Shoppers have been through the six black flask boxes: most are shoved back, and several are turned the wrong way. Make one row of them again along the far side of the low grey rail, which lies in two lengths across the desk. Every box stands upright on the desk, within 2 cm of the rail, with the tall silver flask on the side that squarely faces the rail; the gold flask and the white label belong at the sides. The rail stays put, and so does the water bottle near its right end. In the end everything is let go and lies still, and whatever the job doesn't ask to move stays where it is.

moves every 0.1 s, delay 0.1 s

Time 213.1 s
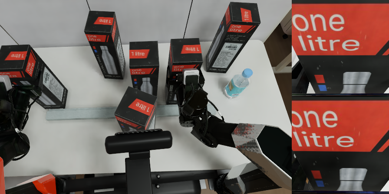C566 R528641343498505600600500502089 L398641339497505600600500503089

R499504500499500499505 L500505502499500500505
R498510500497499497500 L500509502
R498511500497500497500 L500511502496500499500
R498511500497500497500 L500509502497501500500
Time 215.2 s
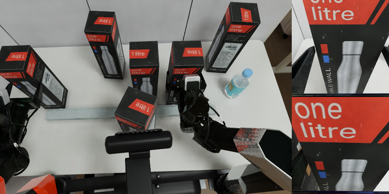C566 R528642338497506600600499503094 L399643328497507600600500503093

R502497490 L502494486
R502497490 L504495489
R502496491 L510496492
R501496491 L516497492
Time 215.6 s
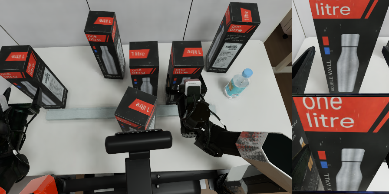C566 R528642334497506600600499503094 L399642324495506600600500505093

R502497491 L523497493
R501497490 L527497494501503500500
R502497490 L529497496501504500500
R501497490 L529497497501504500500
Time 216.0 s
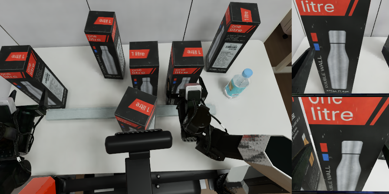C566 R528642331497506600600499503094 L406642322493506600600500507093

R502497489 L529497498501503500500
R502497486 L530498499501503499500
R504497488 L534498501501504499500
R506497491 L536500502500504500500
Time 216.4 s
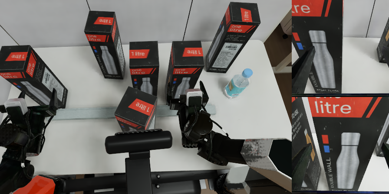C566 R528642326497505600600499503094 L414641322492504600600500508093

R520497491500500501500 L540502505499505500500
R532497490500499501500 L542502507499505500500
R530495492 L533502506499504500500
R533496497 L529503507499503501500
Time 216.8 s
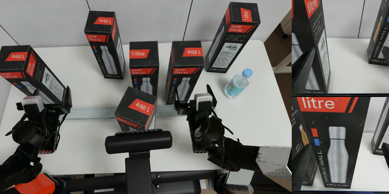C566 R536641323495505600600500505094 L426641324494505600600499506093

R536498501 L526502508
R544497501501504501500 L529502509
R530497500502504501500 L521503506
R529498504501503501500 L524503508
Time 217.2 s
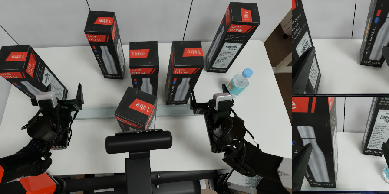C566 R549642324496505600600500504094 L434641327495505600600500505093

R533499509 L528501512
R533496507501505501500 L526502511
R532496510502506501500 L526504513499503501500
R530498516501503500500 L528503517499503501500
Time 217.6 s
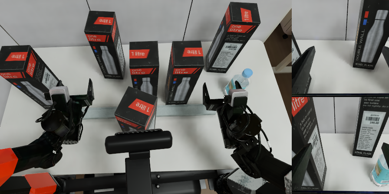C566 R557642327493505600600500507094 L442641331495505600600500505093

R531499514500506500500 L523502514
R528498519500506500500 L522504516499502501500
R525496526501504500500 L523503518499503500500
R526497527501505500500 L522502519500503500500
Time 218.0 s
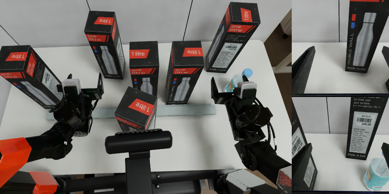C566 R566643335497507600600499503094 L450640338499505600600499501093

R522498529501505501500 L518504521499503501500
R519497533501506501500 L516504524499503501500
R516498533501505500500 L513503525499503500500
R513498530501505500500 L509503522
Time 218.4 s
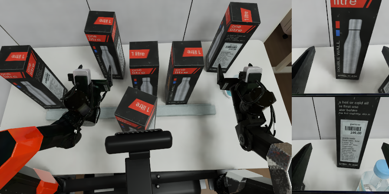C566 R572643347502507600600500498094 L457640346505505600600500495093

R510497525501505500500 L505503518500501501500
R508496521501505500500 L503502514
R507496517501504500500 L501502512500501500500
R506496514501503500500 L501500510
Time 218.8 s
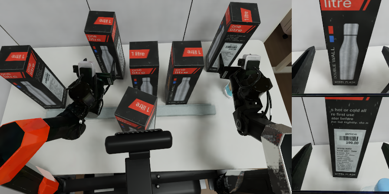C566 R574643356506507600600499494094 L458641351507505600600500493093

R506496511501503500500 L501500508
R505496508502503500500 L501500506
R505497507 L501500505499501500500
R504497507 L501500506
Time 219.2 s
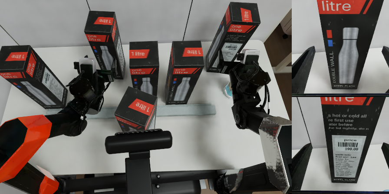C566 R575643359508507599600499492094 L459642353508506600600501492093

R505496508 L500498507
R505496508 L500499507
R504497505 L500500504
R503497501
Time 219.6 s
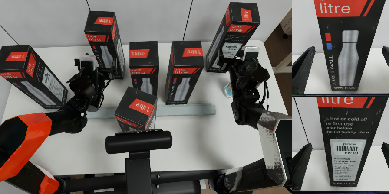C566 R575643362509506599600499491094 L459641355508506600600501492093

R502496500
R502496500
R502496500
R502496500
R502496500
R502497500
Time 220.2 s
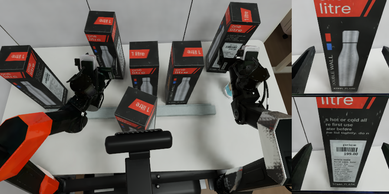C566 R575643362509506599600499491094 L459641355508506600600500492093

hold
hold
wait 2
R502500504500501500500 L501500507
R504499508 L503500514
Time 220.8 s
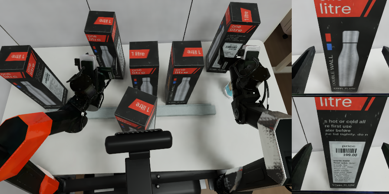C566 R576642363509505599600500491094 L459641356508505600600500492093

R504501511 L502501515
R503502511 L501503512
R502503510 L501503510
R501502510 L502502508
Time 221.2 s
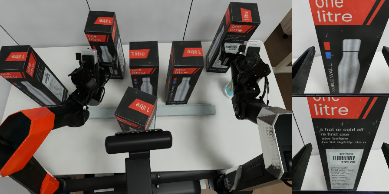C566 R577641366511504599599500489094 L459641361508505600600500492093

R500502509 L502502511
R500502509 L502502513
R501502516 L501502518
R503503522 L502503521
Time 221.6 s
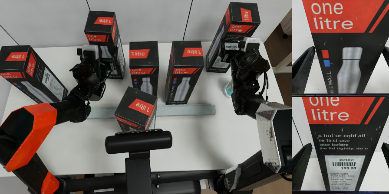C566 R577641371511504599599500489094 L460640365508505600600500492093

R503504525 L502504521
R503503522 L502505518
R502502516 L501505513
R501502510 L502504509
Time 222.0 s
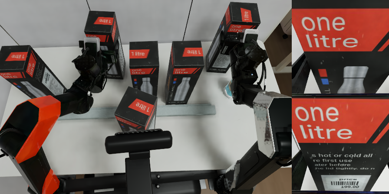C566 R578641379511504599599500489094 L460641372508505600600500492093

R500502507 L502502506
R499502504499500500480 L502501503500501500481
R499502502499500500480 L501501501500501500481
R500502501499500500485 L500501500500500500487
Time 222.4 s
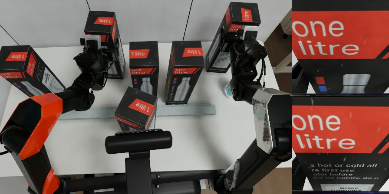C566 R578641380510504599599500490089 L461641373508505600600500492088

R500502500499500500486 L500501500500500500487
R500503500499500500486 L500501500500500500487
R500491500 L500490500
R500480500 L500479500
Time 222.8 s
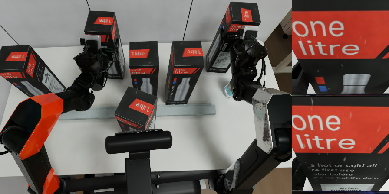C566 R578641381510506599599500490089 L461641374508506599600500492088

R500482499 L500480500
R500485499503500500490 L500484498
R500486499505500500490 L499485498504500498490
R500486499505500499490 L499485498504500498490
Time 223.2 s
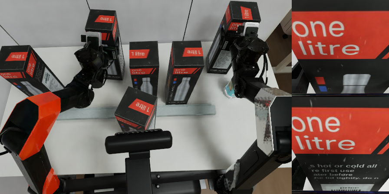C566 R578641381510510599599499490089 L461641374508510599600502492088

R500486499505500499490 L499485498504500498490
R500486499505500500490 L499485498504500498490
R500486499504500500490 L500486498504500498490
R500488499503500500490 L500487498503500498490
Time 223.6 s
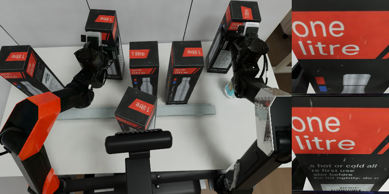C566 R578640381510509599599500490089 L461639374508508599600501492088

R499491499 L500491498
R500495500 L500495499
R500498500 L500497500
hold
